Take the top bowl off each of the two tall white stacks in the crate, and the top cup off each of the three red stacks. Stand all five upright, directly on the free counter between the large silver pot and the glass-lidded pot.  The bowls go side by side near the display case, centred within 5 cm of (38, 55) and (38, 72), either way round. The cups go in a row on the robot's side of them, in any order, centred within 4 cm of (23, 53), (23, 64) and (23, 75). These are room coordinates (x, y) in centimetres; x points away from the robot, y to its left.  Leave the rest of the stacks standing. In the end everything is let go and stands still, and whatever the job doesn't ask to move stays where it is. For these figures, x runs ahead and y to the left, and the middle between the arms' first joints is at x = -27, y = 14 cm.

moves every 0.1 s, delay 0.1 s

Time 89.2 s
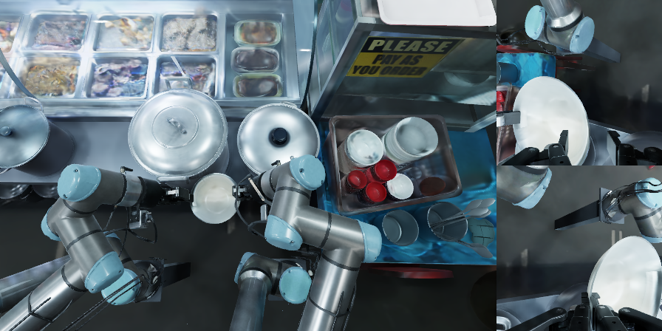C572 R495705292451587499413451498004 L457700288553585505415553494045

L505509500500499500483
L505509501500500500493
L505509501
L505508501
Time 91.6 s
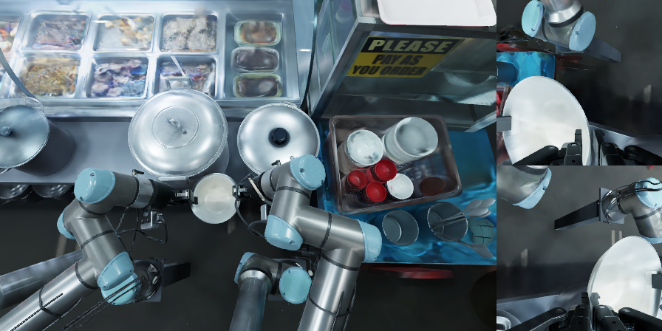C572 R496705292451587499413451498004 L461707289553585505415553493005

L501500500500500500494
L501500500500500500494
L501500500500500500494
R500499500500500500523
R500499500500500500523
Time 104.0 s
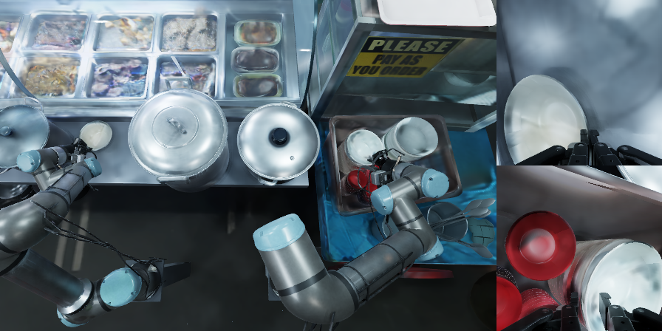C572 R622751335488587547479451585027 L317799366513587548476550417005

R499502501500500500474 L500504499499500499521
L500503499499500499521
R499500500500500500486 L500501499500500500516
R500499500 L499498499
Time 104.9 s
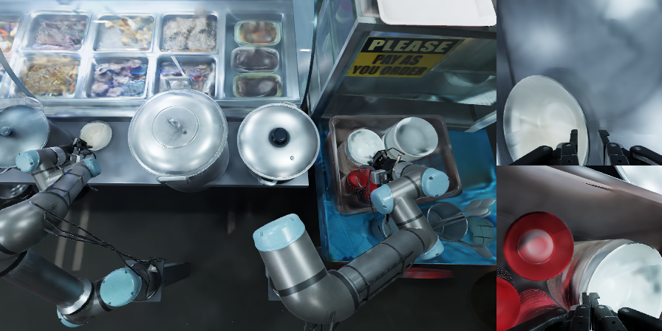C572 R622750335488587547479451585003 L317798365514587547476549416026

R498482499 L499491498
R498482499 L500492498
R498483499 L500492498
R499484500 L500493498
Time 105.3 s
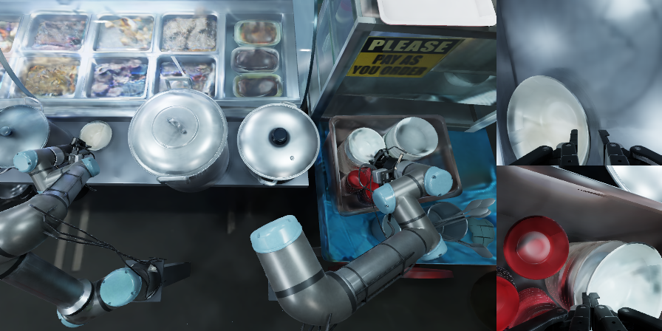C572 R621746335488587547479451585003 L317796365514587547476549416026

R499485500 L499494498
R499487500 L499495499
R499484500 L499490497
R498481499 L499486496
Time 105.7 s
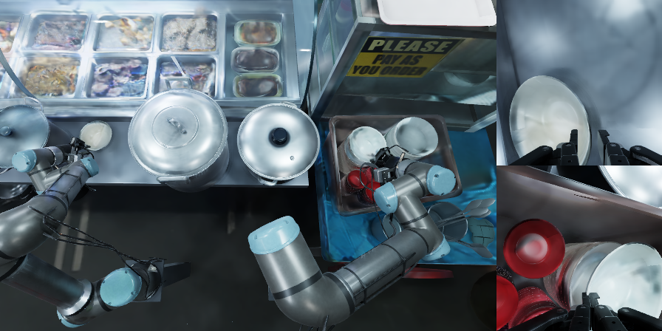C572 R621743335488587547479451585003 L316795364514587547476549416026

R498477499 L499481495
R498477499 L499480495
R498482499 L499484496
R499487500 L499489498
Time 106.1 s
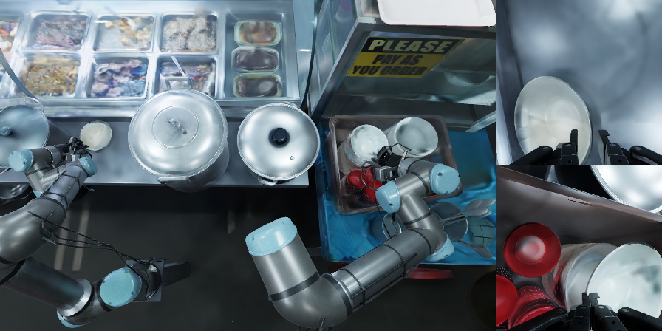C572 R620739335488587547479451585003 L316792363514587547476549416026

R499492500 L499493499
R500495500 L499495500
R500496500 L500496500
R500497500 L500497500
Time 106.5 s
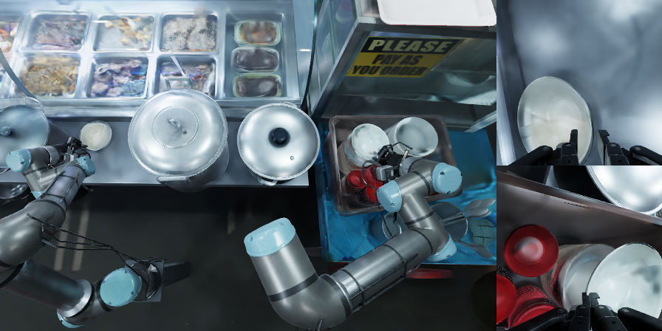C572 R620737335488587547479451585003 L316790363514587547476549416026

R500498500 L500498500
hold
hold
hold
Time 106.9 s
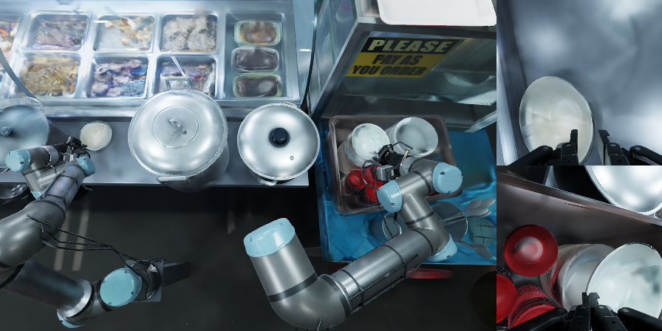C572 R620736335488587547479451585003 L316789363514587548476549417026

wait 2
L506494501500501500500
L521476505500504500500
L545449508500508500500
L574419508501512500500
L601392502501517501500
L586409500501514501500
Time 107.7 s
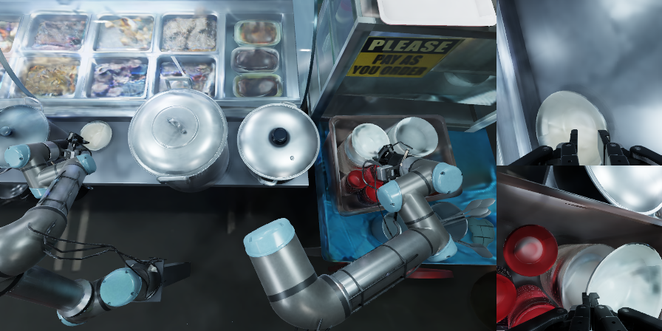C572 R620736335488587547479451585003 L328776365517587547470550419026

L600398487501517501500
L574426486501512500500
L589413473502515500500
L598405458502517500500
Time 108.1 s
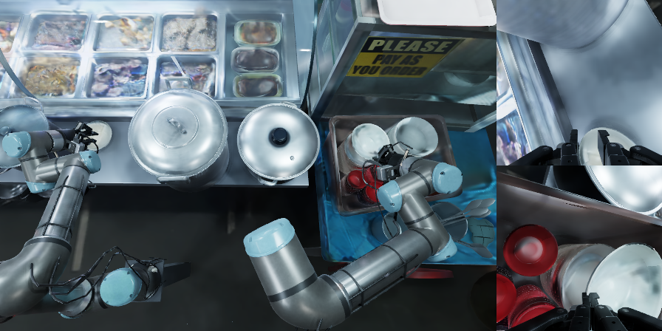C572 R620736335488587547479451585003 L349754363522586546460551424026

L581423462502514500500
L585420450502516500500
L579426443501516500500
L572433440501515500500
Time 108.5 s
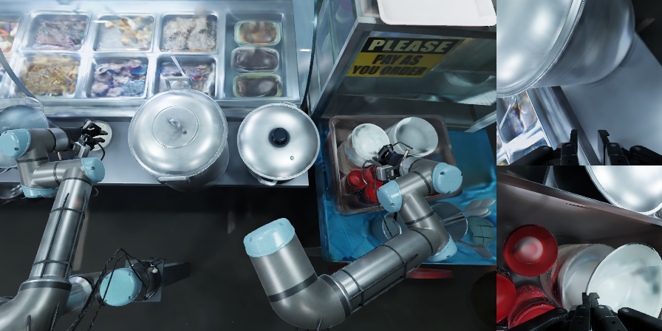C572 R620736335488587547479451585003 L368735354527585544451552430026

L558446447501512500500
L539464462501508500500
L523479476500505500500
L512490487
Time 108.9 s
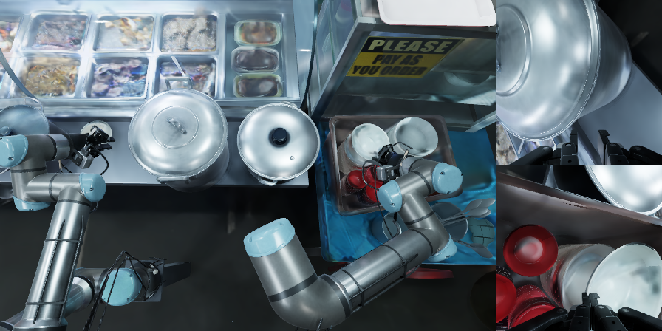C572 R620736335488587547479451585003 L383721342532585542444553436026

L506496494
L503498497
L502499499
hold
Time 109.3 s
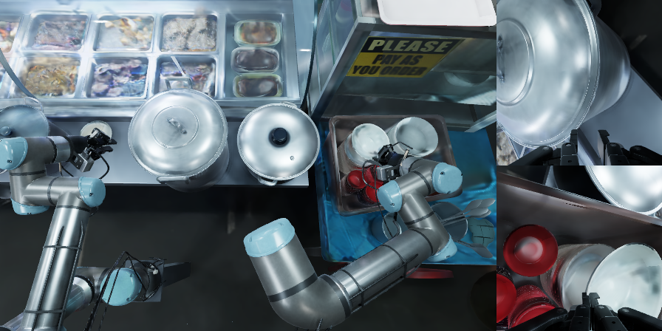C572 R620736335488587547479451585003 L385720340532585541443552436026

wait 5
L506499500500502500500
L524494497500506500500
L551488490500513500500
L582480480499521500500
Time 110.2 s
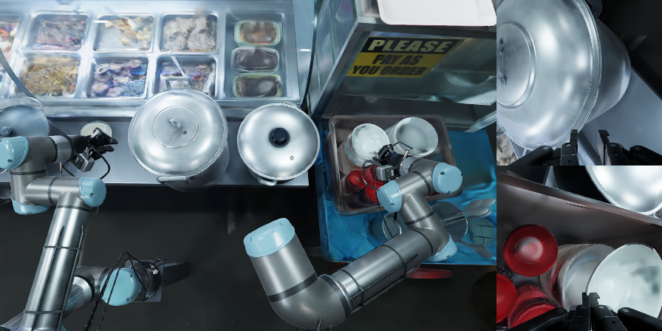C572 R620736335488587547479451585003 L388719340533585540441552438026

L609472465499529500500
L629466448499535500500
L604472454499529500500
L608469440499532499500
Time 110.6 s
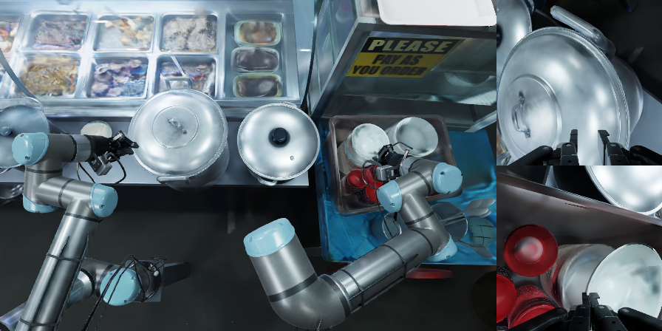C572 R620736335488587547479451585003 L414712332542586531428552453026

L606468427499534499500
L582475438499527499500
L582473426499530500500
L575473419498531500500
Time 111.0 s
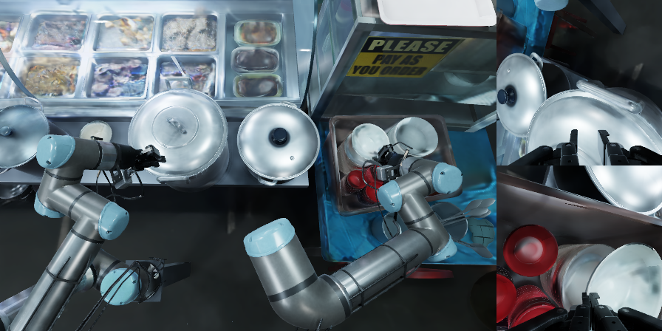C572 R620736335488587547479451585003 L435706319548585520420552470026

L570473415498531500500
L559476418498529500500
L543481434499523500500
L527487455499515500500
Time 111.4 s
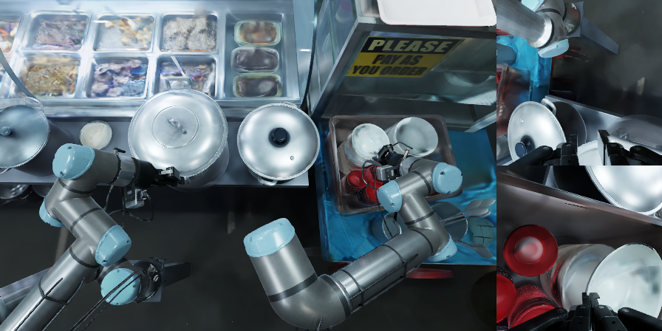C572 R620736335488587547479451585003 L454700298551586505415551492026

L515492473500509500500
L507496485500504500500
L503498493
L501499496
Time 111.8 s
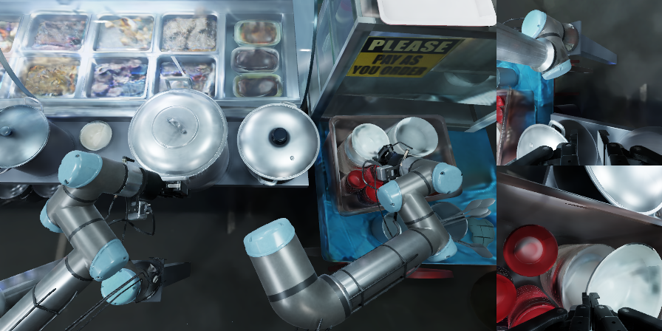C572 R620736335488587547479451585003 L457698292551586501414551498026

hold
hold
hold
hold
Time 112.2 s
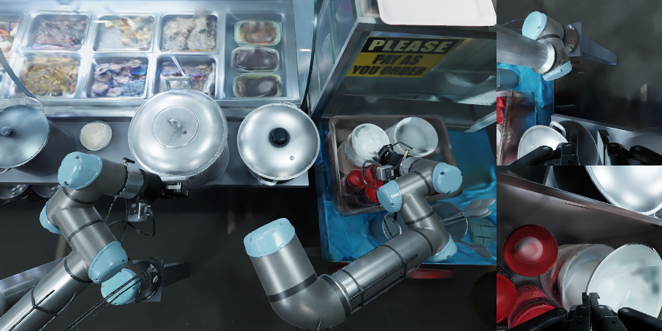C572 R620736335488587547479451585003 L457698291551586501414551498026

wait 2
R491497503500497500497
R464490509500490500497
R424479516499479500497
R376466519499467500497
R390470515499471500497
R355462507499462499497
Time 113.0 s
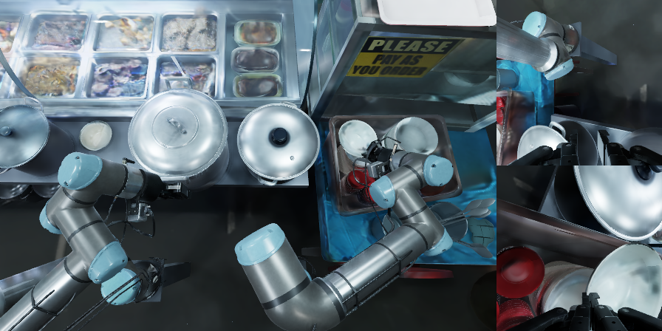C572 R601731339480588544463452580004 L457698291551586501414551498026

R388471501500470500497
R355463487500461499497
R388472485500469500498
R354464466500459500498
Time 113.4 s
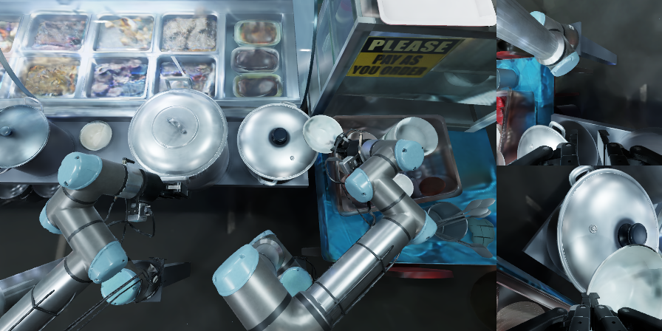C572 R574724339470588537445452568003 L457698291551586501414551498026

R387472469500468500498
R360466445500459500498
R394474453500469500498
R374469429500461500498
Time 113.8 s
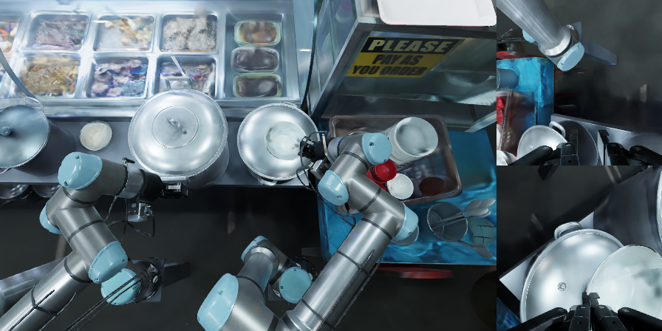C572 R543717331460588526427452549003 L457698291551586501414551498026

R406477442500470500498
R395474421500464501498
R423481437500472501498
R419479423500469501498
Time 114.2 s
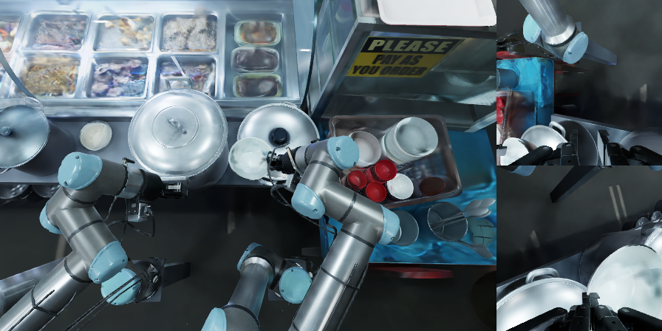C572 R515709314454588513416452524003 L457698291551586501414551498026

R426481420500470501498
R438484428500474501498
R457488446500481501498
R474493466500488501498
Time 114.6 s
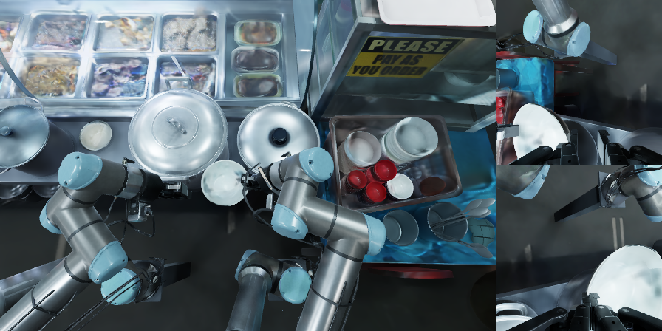C572 R500706298451587503413451506003 L457698291551586501414551498026

R487496481500494500498
R494498491500497500498
R497499495
R499500498
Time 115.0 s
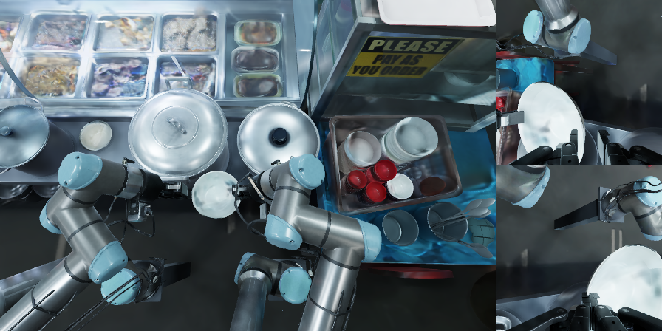C572 R495704292451587499413451499003 L457698291551586501414551498026

hold
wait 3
L502504502500501500500
L503507503500502500500
L505510504499503500500
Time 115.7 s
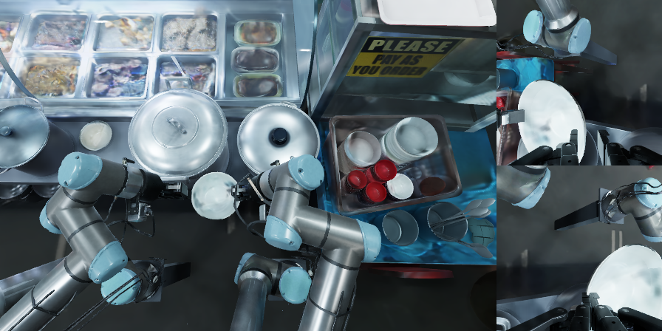C572 R495704292451587499413451499003 L458698291552586501414552499026

L505512504499503500500
L504510503
L504510502
L504510501
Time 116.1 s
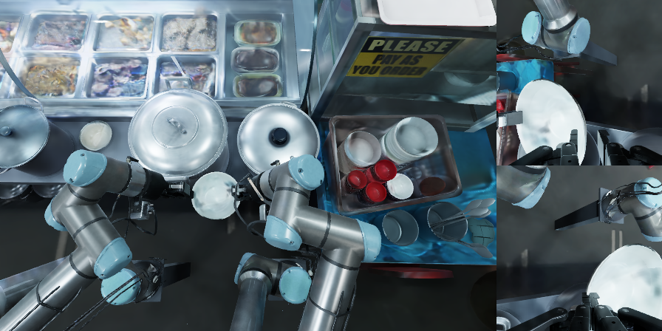C572 R495704292451587499413451499003 L459700292552586499414552500026

L504510501
L505510500
L505509500
L505508500
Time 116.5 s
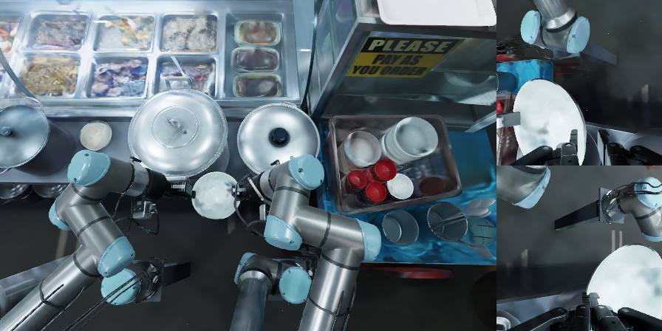C572 R495704292451587499413451499003 L460702292552586499414552501026

L504508500
L503507500
L503507500
L502506500
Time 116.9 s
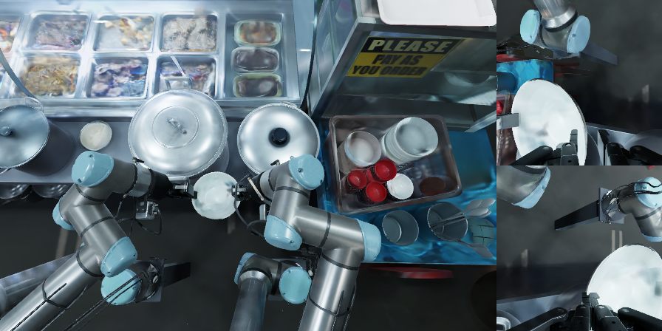C572 R495704292451587499413451499003 L461703292552586499414552501026

L502505500
L502505500
L502505500
L502505500
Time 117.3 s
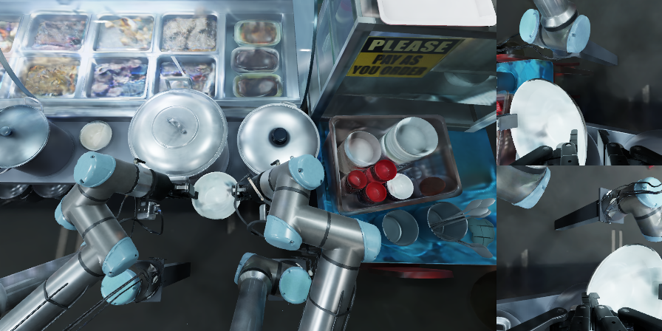C572 R495704292451587499413451499003 L461704292552586499414552501026

L502505500
L502505500
L502505500
L502505500
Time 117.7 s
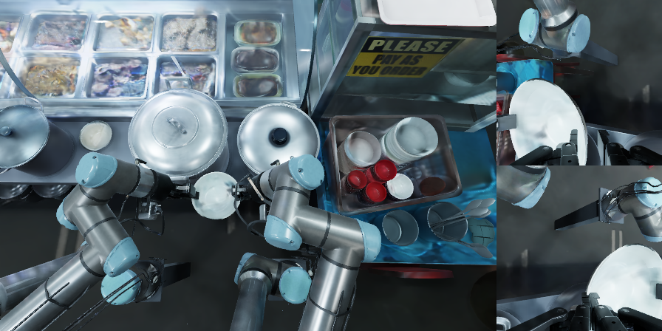C572 R495704292451587499413451499003 L462705292552586499414552501026

L502506500
L502505500
L501504500500500500474
L500502500500500500474
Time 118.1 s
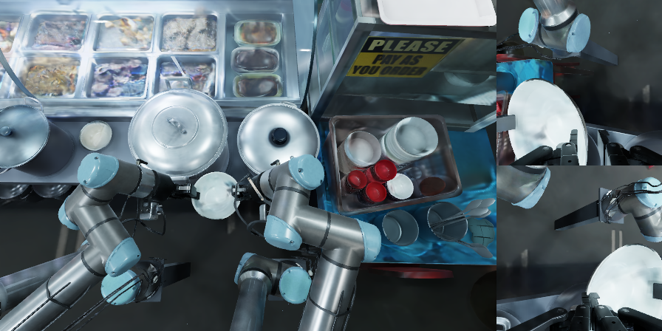C572 R495704292451587499413451499003 L462706292552586499414552501026

L500502500500500500474
hold
L500501500500500500483
hold
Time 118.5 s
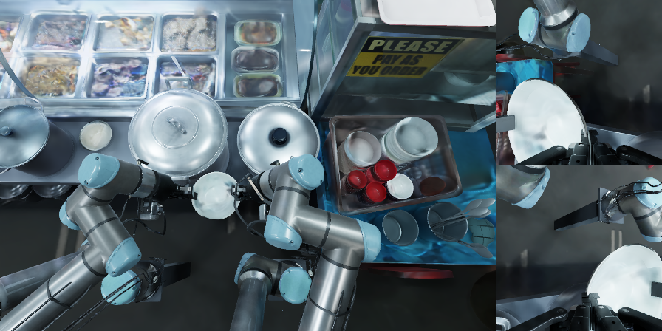C572 R495704292451587499413451499003 L462706292552585499415552501004

hold
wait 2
R501499500500500500524
R501499500500500500524
R501499500500500500524
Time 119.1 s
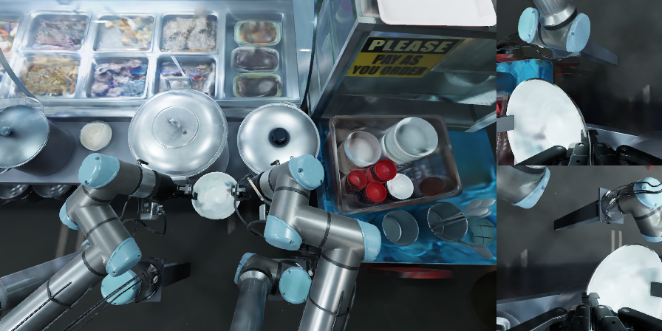C572 R495704292451587499413451499003 L462706292552585499415552501004

R501498500500500500524
R503493500500500500513
R506488500
R509484500
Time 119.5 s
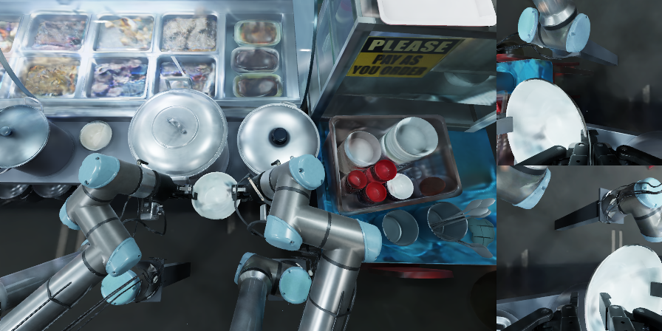C572 R495703292451587499413451499027 L462706292552586499414552501003

R511481500
R508485500
R506490500
R503494500
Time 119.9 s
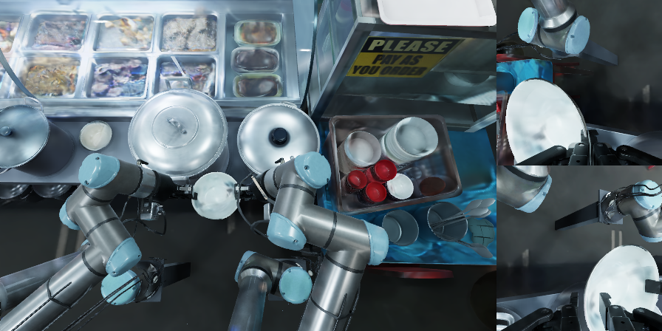C572 R497700292451587499413451499027 L462706292552586499414552501003

R502497500
R501499501
hold
hold
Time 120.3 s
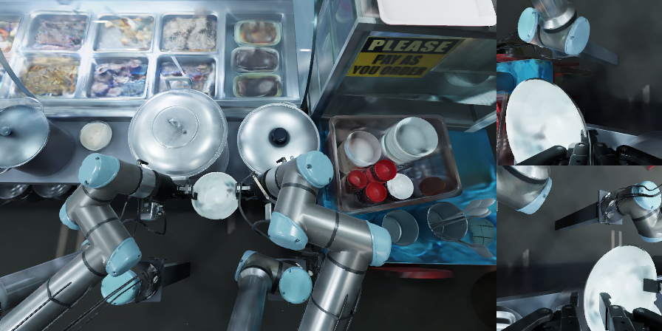C572 R498699292451587499413451499027 L462706292552585499415552501003

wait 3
L497500503
L490500512501496500496
L477499525501490499496
L462499540502483499496
L444498554503476498496
L424497564504470497496
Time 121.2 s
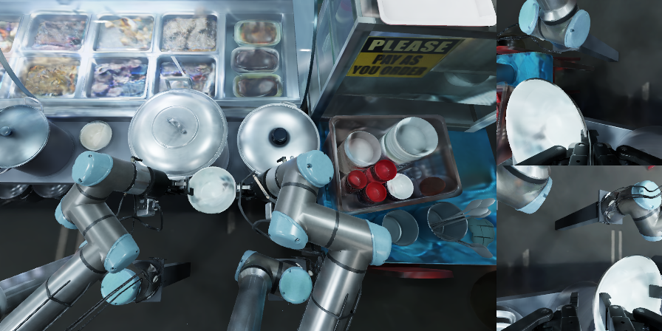C572 R498699292451587499413451499027 L458706297553585503415553495003

L405497570505465497496
L387496570506460497496
L407497553505468498496
L396497548505466498496
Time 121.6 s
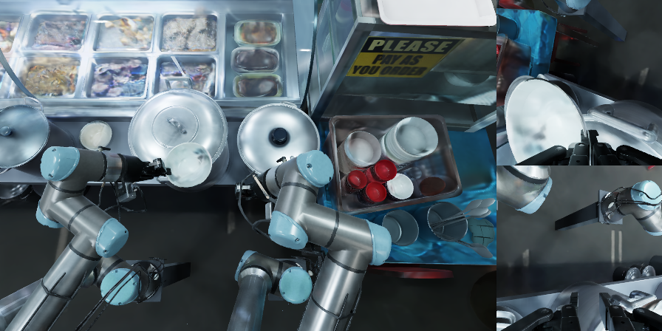C572 R498699292451587499413451499027 L434704315551583523422556472003

L385496541506464498496
L368495535506460498496
L393496525505468499496
L386496516505467499496
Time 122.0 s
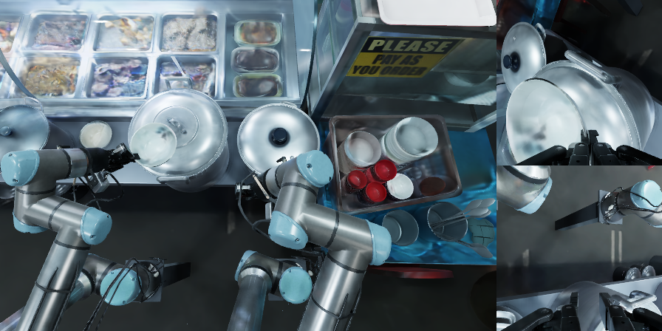C572 R498699292451587499413451499027 L411703324544581539432558455003

L384496507506467500496
L378496499506465500496
L379496492506465501496
L389496486505468501496
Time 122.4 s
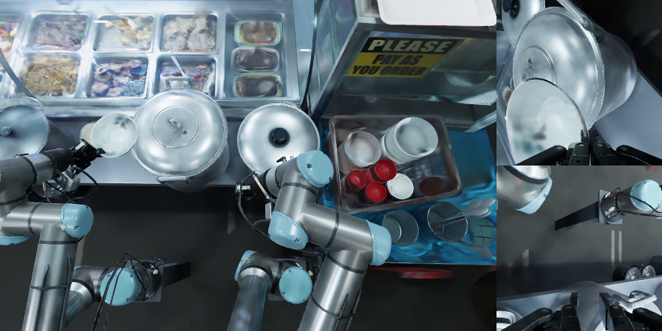C572 R498699292451587499413451499027 L379702327529578555449562440003

L407497483504473501496
L431498485503480501496
L455499488502487500496
L474500493501493500496
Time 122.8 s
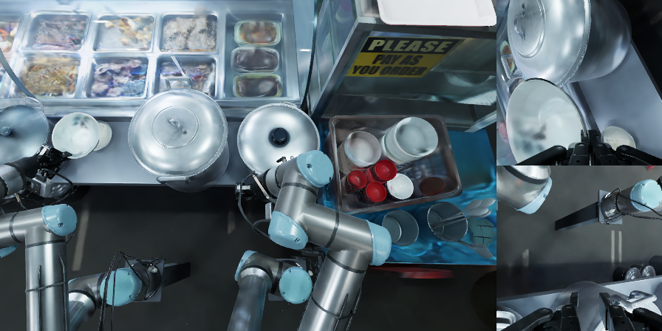C572 R498699292451587499413451499027 L360701323517576562461563433003

L487501496501496500496
L494501498
L497502499
L499501499
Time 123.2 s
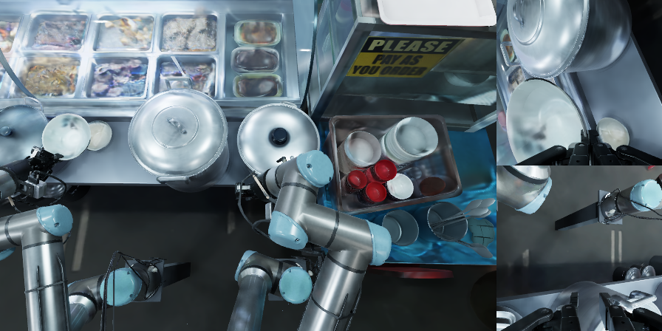C572 R498699292451587499413451499027 L355701322515576564464564432003

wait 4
L499504505
L498513516498502500496
L496528534497503500496
L494548553495505500496
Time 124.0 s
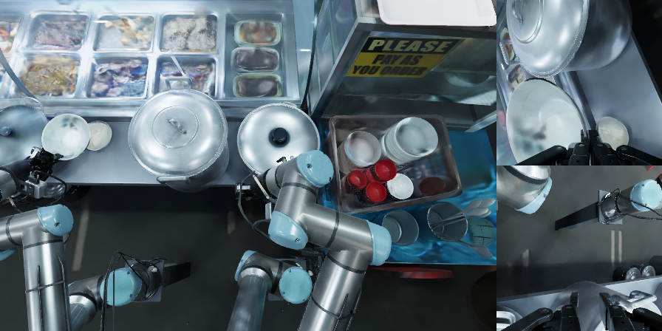C572 R498699292451587499413451499027 L355702323514576563464564432004

L493569571494506499496
L493591583492507499496
L495577567494506499496
L497593569493507499496
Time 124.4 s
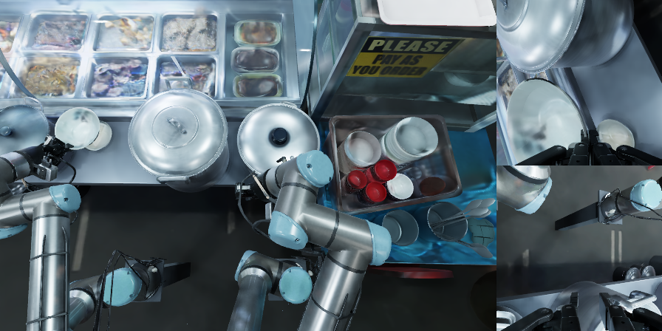C572 R498699292451587499413451499027 L353716338517579559462561430004

L499609569492508499496
L500590554493506499496
L502607554493507499496
L505619550492507499496
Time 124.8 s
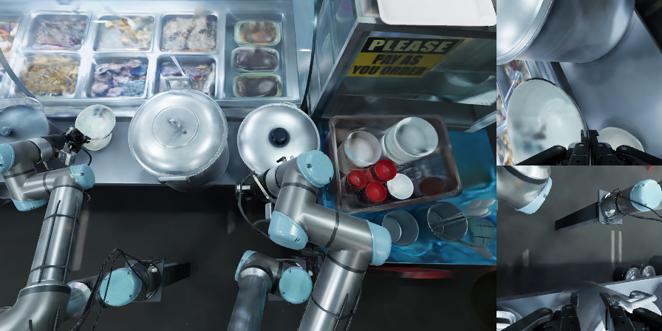C572 R498699292451587499413451499027 L352742355521582553458556429004

L505597538494506499496
L507608534493507499496
L509610527493507499496
L510611522494507499496
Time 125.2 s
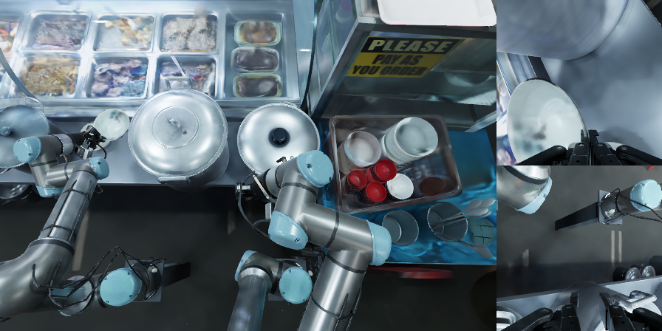C572 R498699292451587499413451499027 L352764364524585547455553428004

L510602516494506499496
L509581510496505499496
L506554505497503499496
L504533502
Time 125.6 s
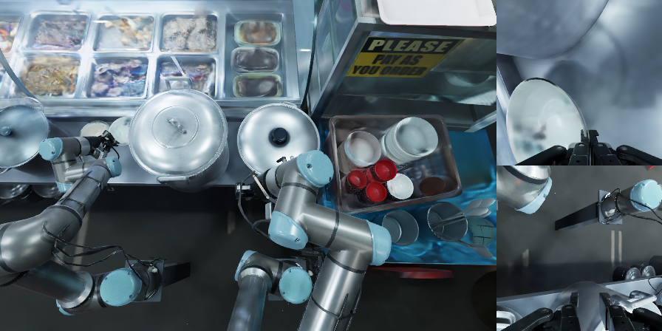C572 R498699292451587499413451499027 L354788369527587542452550428004

L503517501
L502509501
L502504501
L502502501
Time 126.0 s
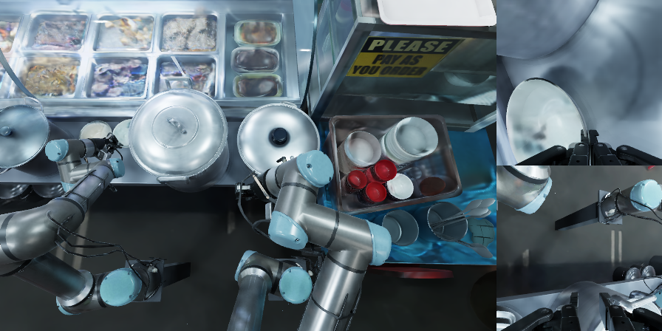C572 R498699292451587499413451499027 L355794369527587541451549428004

hold
hold
hold
hold
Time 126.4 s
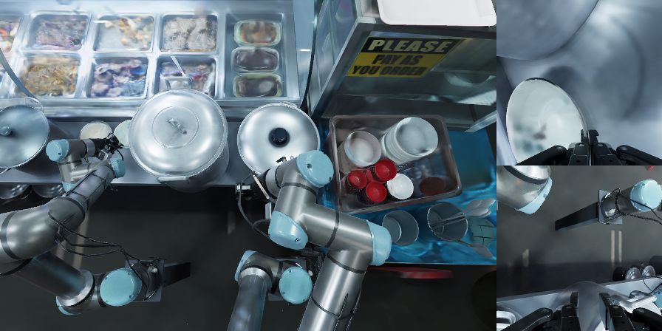C572 R498699292451587499413451499027 L355794369528587541451549428004

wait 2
R507503507
R528510527501503498500
R562522554501507496500
R605537580501511494500
R595534569501510495500
R631548576501513493500
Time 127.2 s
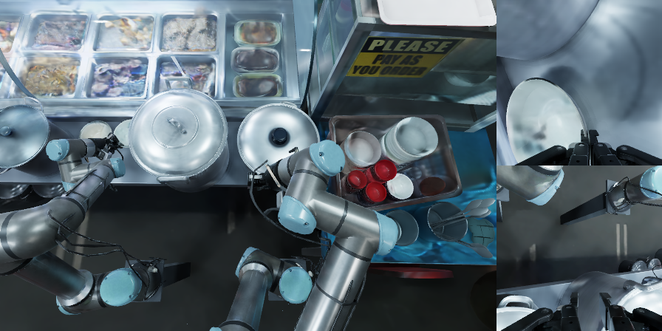C572 R510703303453589502412453502027 L355794369528587541451549428004

R603538554500510495500
R641553554500513494500
R611542537499510495500
R649558532499513494500
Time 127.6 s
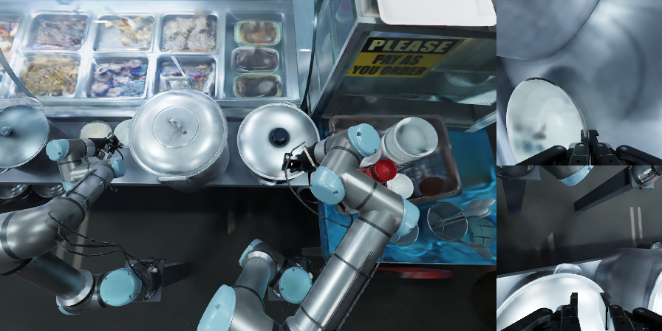C572 R538713319458591507410458511027 L355794369528587541451549428003

R616546520499510495500
R649562509498512494500
R615548502498509496500
R639561488497511495500
